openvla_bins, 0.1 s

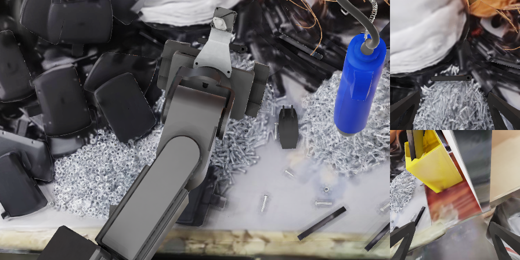R 362 158 1038, 9 -58 81, 89 42 20, 99. L 33 -92 1146, 19 -45 87, 96 26 -7, 88. Camera 1139, -10 -27 -96

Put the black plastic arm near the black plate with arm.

128 128 128 128 128 128 253 128 125 130 128 129 126 227
